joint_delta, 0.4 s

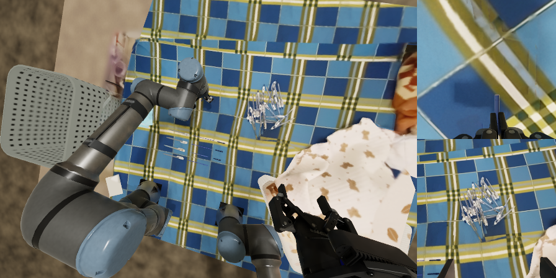R joints -72 -52 -111 -78 80 17, 370 -318 438, 51 -2 -86, -3 -100 0, 88. L joints -97 -122 -92 -56 90 -158, 625 40 46, -1 0 -100, 49 87 0, 5. Camera 465 -113 781, -7 11 -99, 23 -97 -12

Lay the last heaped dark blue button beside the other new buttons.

R500500500500500500501 L499505505492500501495
